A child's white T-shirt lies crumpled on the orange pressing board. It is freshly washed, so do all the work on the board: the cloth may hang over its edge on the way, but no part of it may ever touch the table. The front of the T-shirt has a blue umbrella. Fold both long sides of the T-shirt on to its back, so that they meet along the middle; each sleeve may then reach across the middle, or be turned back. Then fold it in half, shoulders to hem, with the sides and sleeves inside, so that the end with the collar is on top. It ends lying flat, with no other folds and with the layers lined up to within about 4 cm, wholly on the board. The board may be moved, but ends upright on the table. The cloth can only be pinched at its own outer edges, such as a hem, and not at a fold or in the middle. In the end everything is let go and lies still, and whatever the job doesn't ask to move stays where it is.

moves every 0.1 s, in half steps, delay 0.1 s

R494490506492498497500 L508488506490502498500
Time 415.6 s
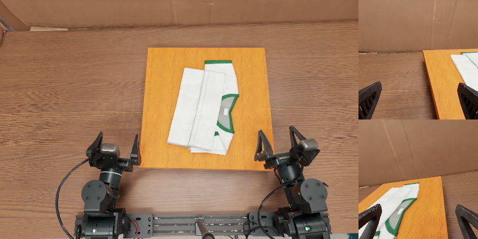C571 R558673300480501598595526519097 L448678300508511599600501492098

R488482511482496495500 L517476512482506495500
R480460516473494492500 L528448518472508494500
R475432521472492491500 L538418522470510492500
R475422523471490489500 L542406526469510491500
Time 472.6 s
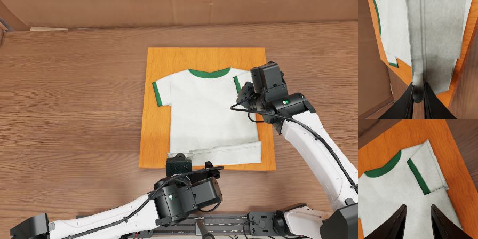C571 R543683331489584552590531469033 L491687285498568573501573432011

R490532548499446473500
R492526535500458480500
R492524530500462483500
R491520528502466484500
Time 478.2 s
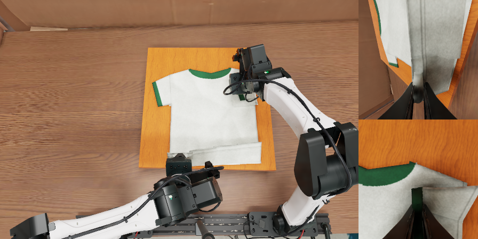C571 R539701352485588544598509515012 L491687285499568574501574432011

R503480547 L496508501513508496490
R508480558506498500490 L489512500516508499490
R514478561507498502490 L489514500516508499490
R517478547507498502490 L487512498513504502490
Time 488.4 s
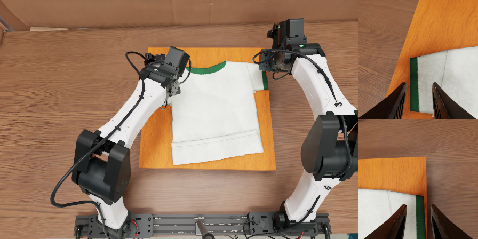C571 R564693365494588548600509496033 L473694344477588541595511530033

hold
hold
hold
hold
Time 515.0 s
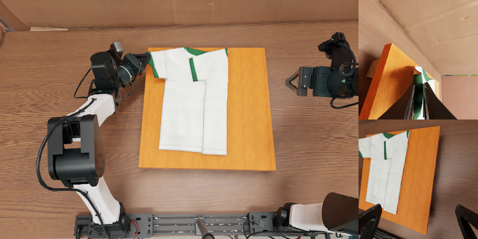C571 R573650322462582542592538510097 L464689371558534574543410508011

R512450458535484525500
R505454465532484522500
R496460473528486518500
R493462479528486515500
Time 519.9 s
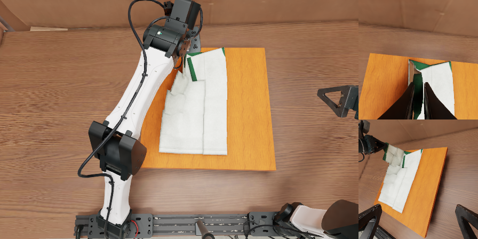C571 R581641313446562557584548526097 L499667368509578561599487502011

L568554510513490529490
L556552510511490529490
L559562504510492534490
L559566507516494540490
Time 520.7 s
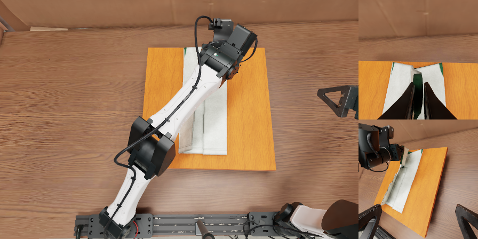C571 R581641313446562557584548526097 L519677369489567574599513503011

L521568505506496536490
L518558505505496528490
L517550500502498523490
L517548498502500520490
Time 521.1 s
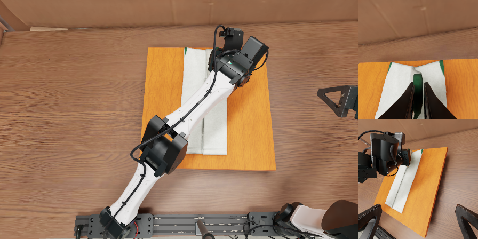C571 R581641313446562557584548526097 L522684370479562576596526505011

L516552496498500518490
L517556495498500518490
L517562495497500517490
L517562492495502518490
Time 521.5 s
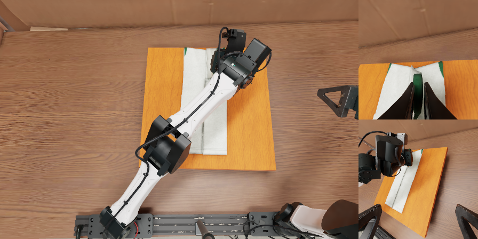C571 R581641313446562557584548526097 L523686370476559577595530506011

L519558493497502517490
L519554493497502514490
L516552493495500513522
L514550495497500511522
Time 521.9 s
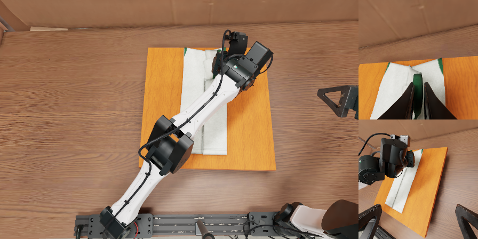C571 R581641313446562557584548526097 L524687370475558577595532506016

L513550493494500511517
L510548493496500510500
L510546493496500510500
L509542492496500510500
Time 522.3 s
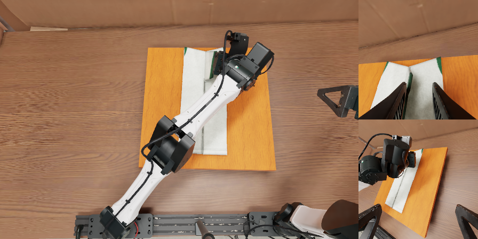C571 R581641313446562557584548526097 L525690370474559577594534505033

L504528496498500507500
L499512499
L494496503
L494496503
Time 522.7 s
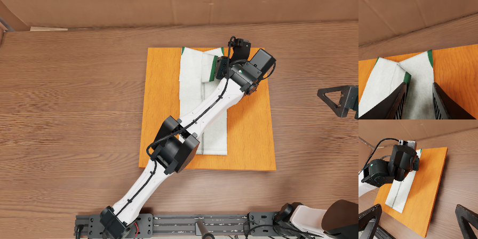C571 R581641313446562557584548526097 L526694369473559576593537505033

L496496501
L496498501
L496498501
hold
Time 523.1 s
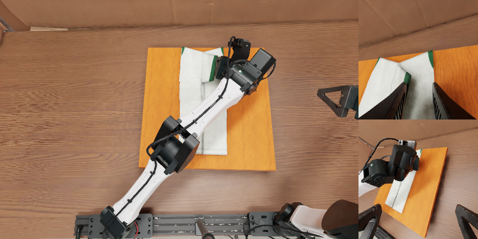C571 R581641313446562557584548526097 L526694369473558576593537505033

hold
L500494500
L500494500
L500492500
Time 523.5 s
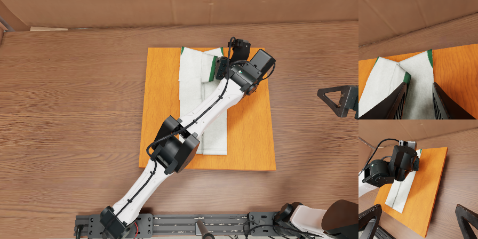C571 R581641313446562557584548526097 L526695369472559576593537505033

L500492500
L500494500
L501494499
L500494500
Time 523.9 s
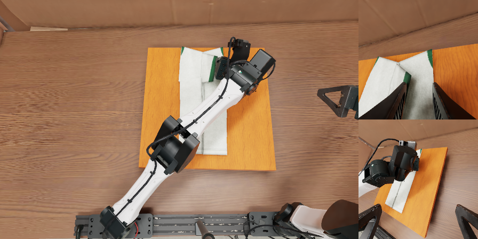C571 R581641313446562557584548526097 L526695369472559576593537505033

L500494500
L500494500
L500494500
L500492500
L500492500
L501490499
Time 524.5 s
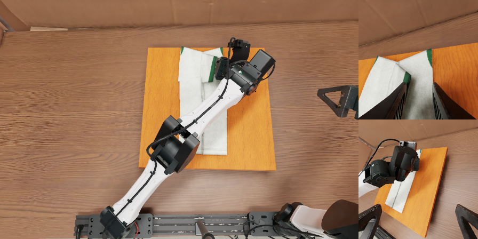C571 R581641313446562557584548526097 L526695369472559576593538505033

R481512518502494496460 L514480500506500492500
R462524533504486490460 L528470504513500485500
R444532545505480487460 L532450502519500479500
R435534545503478486467 L534436495519500476500
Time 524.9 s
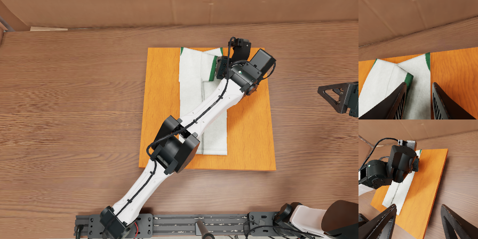C571 R579644317446563556584545530053 L527693370474557578594534506033

R435534545505480485479 L533428488519500476500
R455524529503488489494 L526446489513500482500
R457526530502488490500 L498458477500500489540
R452528540505484487500 L472466468489502494540
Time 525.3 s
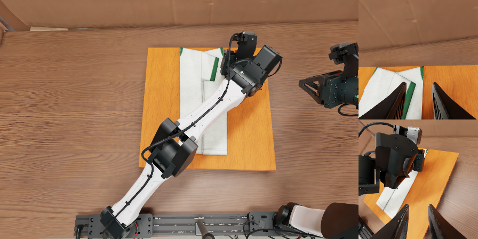C571 R570649323444564552582539541027 L531683369480552583597524508043

R439536549506478483500 L456460462485504495540
R457536536500486489500 L472464474489504491526
R458540537500486489500 L461470476486502491514
R454538544505484487500 L447488473479502495500
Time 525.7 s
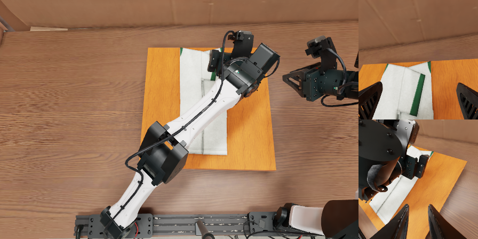C571 R562652330443566549580531551026 L526676363483556581597524504096

R439544552507478485500 L434496466472504496500
R455538537503486489500 L455494479480504494500
R457538536503486489500 L458488476483504491500
R451538544506482486500 L454490469479506492500
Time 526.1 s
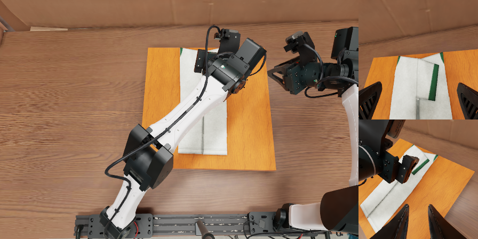C571 R555657337442567546576525559026 L517673359483565574597524501097

R438544554509478483500 L442494459472508494500
R455530543509482486500 L458492476480506494500
R456518544514482486500 L460490475482508490500
R452512554520480486500 L456494468478510491500
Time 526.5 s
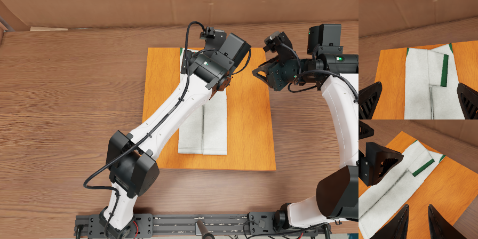C571 R547666342442570541572522566026 L508669354486572568598521498097

R438518565522476485500 L442496459473510492500
R451516547516480488500 L461494474482508492500
R452516548517480486500 L462492472483508488500
R448512555520478486500 L458496465480510488500
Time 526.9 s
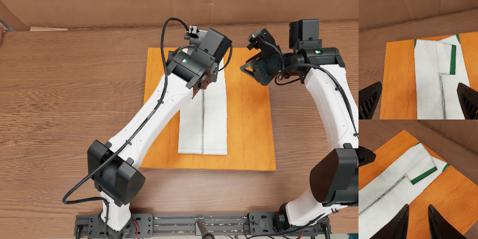C571 R540671349441571539566515574026 L499665348490578562598517494097

R435516565524474485500 L443496458476510487500
R449514548519480488500 L460494472483508488500
R449516548519480488500 L464492471483510485500
R446514557522480488500 L461498465482512484500
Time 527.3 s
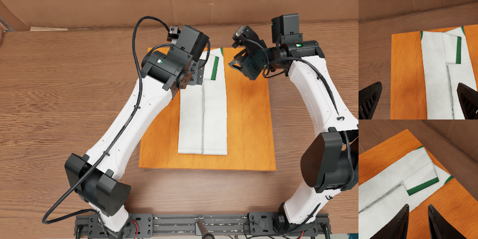C571 R532675355441572537559508581026 L490662343496583556599511491097

R432520565524476488500 L447498459479512484500
R447518545517480489500 L465496469486510486500
R447518545519480491500 L470492468486512483500
R443514557523478489500 L466496464486512480500
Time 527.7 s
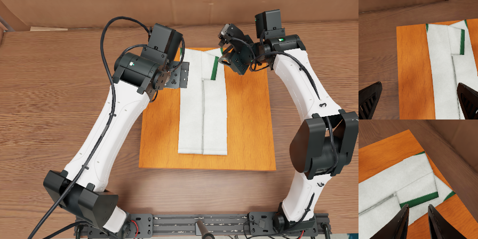C571 R525680362440572535551500586026 L480659338502586552599504489097

R432520565524476488500 L450496459485512478500
R444518545519480491500 L468496470489510483500
R444522542519480491500 L472494471489512480500
R441518551521478491500 L468496467489512477500
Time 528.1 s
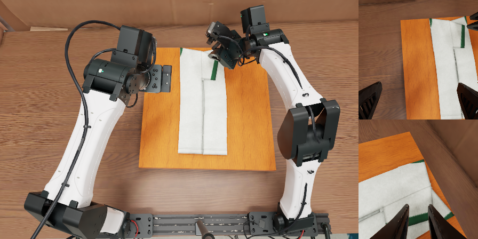C571 R517685371439571535542492590026 L471655332511587549599494487097

R431524561524476491500 L451494461489512474500
R442526538517480492500 L472494471493512479500
R450524528514482492500 L475488468496514476500
R454516530514484492500 L468492464495514474500
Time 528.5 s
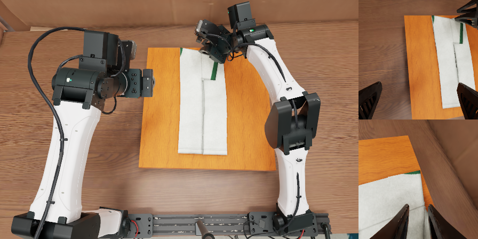C571 R509690378438571534533485593026 L462652327520586547598485486097

R451512538519482493500 L454490461495510472500
R460512524514486495500 L454480461502512470500
R470510512510490496500 L457478461505514468500
R479502504507494496500 L458480462508514468500
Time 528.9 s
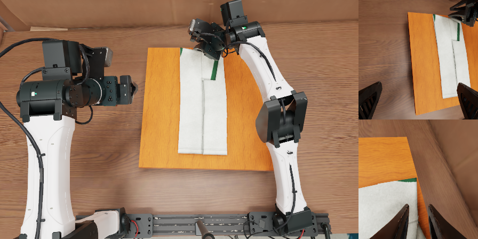C571 R505692382437570534528480594026 L450649320529583548596474489097

R482494504507494499500 L463478467511514468500
R483498502506496497500 L468478470514514468500
R482500501506496497500 L475478477513514471500
R484502501 L483480483513514473500
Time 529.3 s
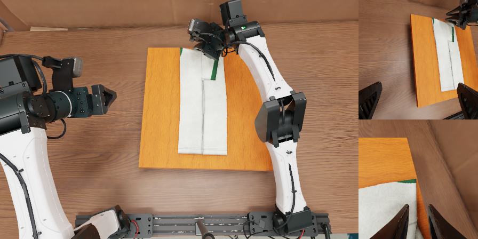C571 R505691382437570534527478594026 L441646314537577552593464488097

R487502501 L495484491512512478500
R496502504 L496484496512510480500
L496488496510508482500
L494488494509508483500
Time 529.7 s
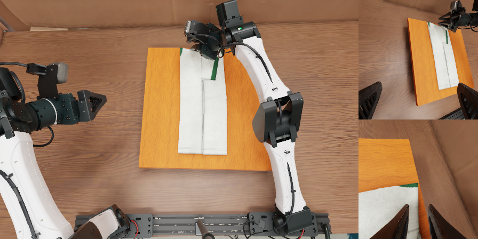C571 R503692382437570534525477594026 L437644311543572555590458485097

L496490496507506485500
L496490498507506485500
L494490500507506485500
L494490500507506485500
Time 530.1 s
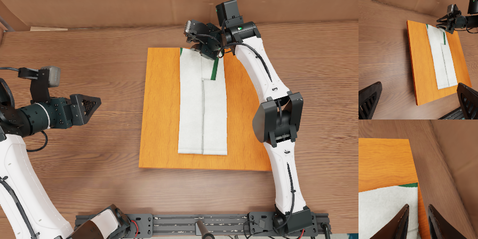C571 R503692382438570535525476594026 L434643309545569557588456483097

L494490503506504486500
L498492507505504487500
L501494510505504487500
L503494511503504489500
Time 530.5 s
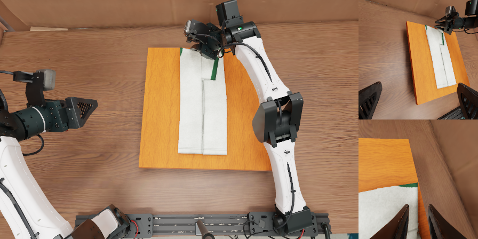C571 R503691382438570535525476594026 L433642308546567558587455482097

L503496511503504489500
L501496510503504489500
L501496510502504490500
L501498510500502492500
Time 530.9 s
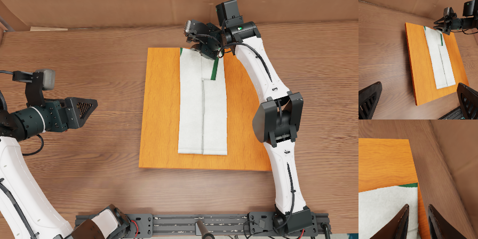C571 R503691382438570535525476594026 L434642308548566558587454481097

L500498508500502494500
L500496506
L500494503
L499496501
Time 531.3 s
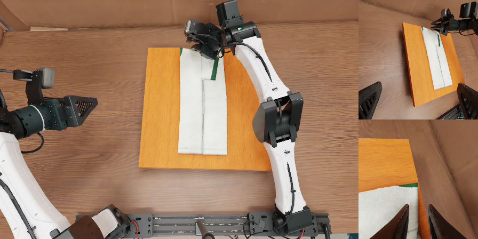C571 R503691382438570535525476594026 L434642309551564558585451480097

hold
hold
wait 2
R496516501
R493530504
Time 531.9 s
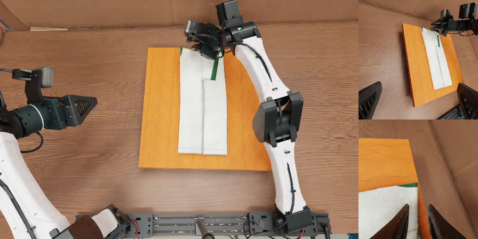C571 R503691382437570535525476594026 L434642309551564558585451480097

R494534503
R494550494493500498500
R493554493492500497500
R492548491490500498500
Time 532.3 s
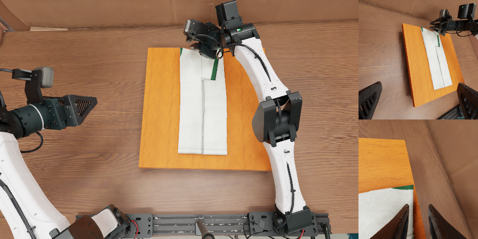C571 R502694384437568537526474593026 L434642309551564558585451480097

R492544491493500498500
R492538494494500500500
R493532493493500498500
R495526491493500498500
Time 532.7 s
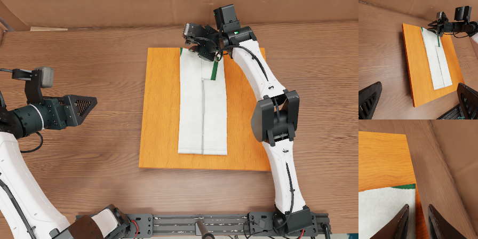C571 R501697385437569536525474593026 L434642309551564558585451480097

R495522491493500498500
R493518487494500500492
R492520480494500500492
R493520479493500498495
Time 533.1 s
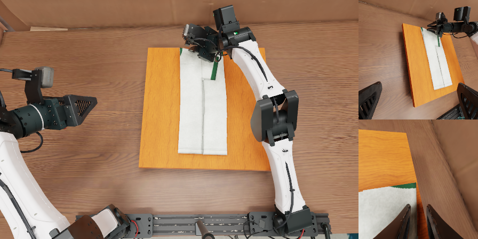C571 R501698385436568536525474593021 L434642309551564558585451480097

R496518476492502497493
R498518474492502497494
R498518477492502497485
R499518479490502496486
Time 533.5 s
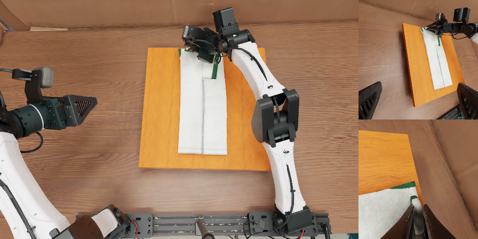C571 R500698384436567536525473593013 L434642309550564558585451480097

R498516480490502496488
R498516480490502496488
R498516480490502496488
R498514483493502496490
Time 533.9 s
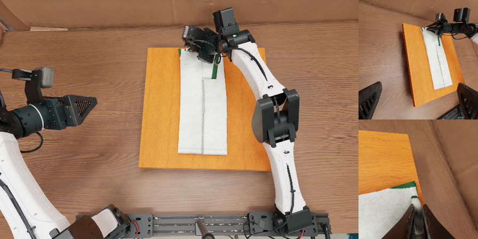C571 R500698384436568536525474593013 L434642309550564558585451480097

R499514484494502497490
R497514489
R502516496
R504516499
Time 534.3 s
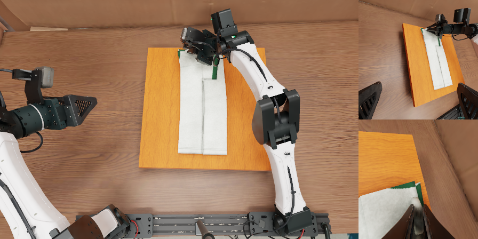C571 R500698382437569535525475594013 L434642309550564558585451480097

R504514502
R506514500
R503514500
R503514500
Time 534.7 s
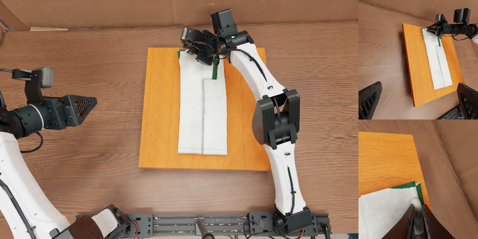C571 R500698382437569535525475594013 L434642309550564558585451480097

R504514499
R503514500
R504514499
R503512500
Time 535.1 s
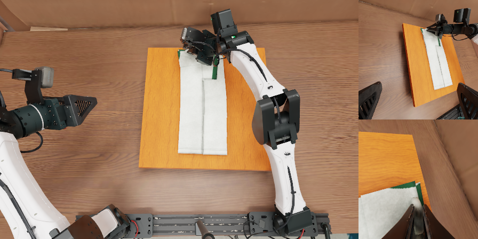C571 R500698382436569535525475594013 L434642309550564558585451480097

R503512500
R503512500
R503512500
R503512500
R504486502506500503490
R506460500515500505490
R506420494525498509490
R509380492535498511490
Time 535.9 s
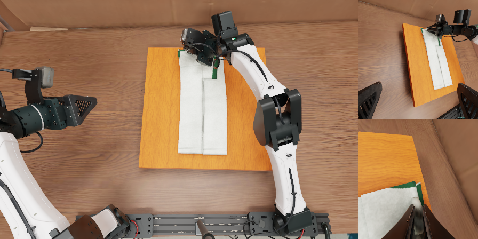C571 R500698381436567538526473593013 L434642309550564558585451480097

R506346475541496514490
R503350483536496512490
R498324474541494514490
R493350487536492512490
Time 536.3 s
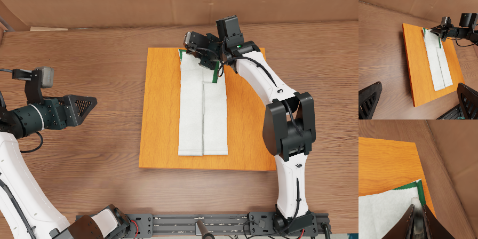C571 R502691376435563543527465590013 L434642309550564558585451480097

R492346466538490514490
R491334450544490514490
R493350457538490514490
R490340446544488514490
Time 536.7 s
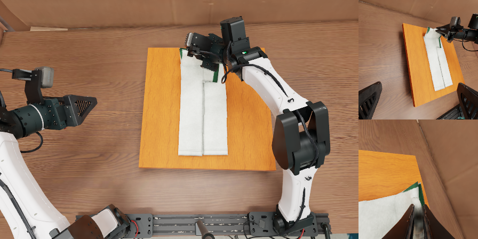C571 R501679369432556548526457586013 L434642309550564558585451480097

R490344429546486514490
R493370440538488511490
R490372440539486509490
R493384438542488510490
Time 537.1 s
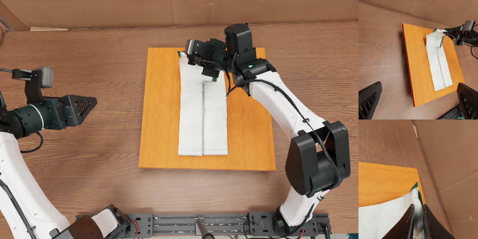C571 R501670360429549552525450583013 L434642309550564558585451480097

R495392425541486508490
R493388421544486508490
R495386419546488508490
R496392421545488507490
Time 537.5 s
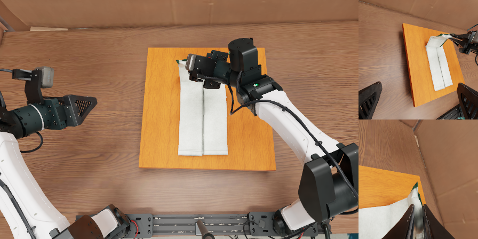C571 R500665348426542553523441578012 L434642309550564558585451480097

R496406421542490507490
R498416419542490507490
R498434419542490507490
R499446421544492505490
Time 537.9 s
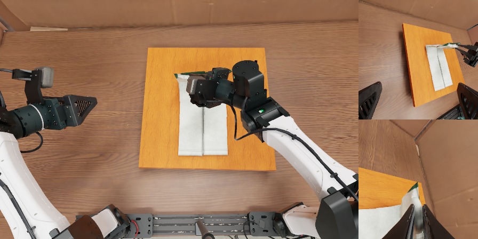C571 R499662332423533554519431570012 L434642309550564558585451480097

R499462426545494504490
R499474432545498504490
R500484439547500503490
R501490443548504504490
